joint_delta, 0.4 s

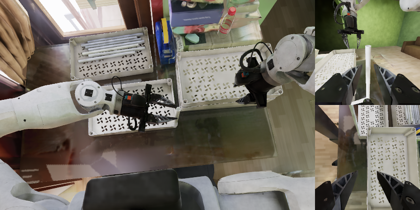R joints -92 45 71 -120 55 0 50, 287 -307 229, 1 26 -97, 100 -2 0, 47. L joints -1 -43 34 -114 -68 -19 -31, 247 -88 232, -26 -94 -21, -96 26 0, 31. Camera 96 -49 892, 27 1 -96, -11 -99 -4

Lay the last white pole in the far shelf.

R500500500500500500500501 L508478496501502503521497
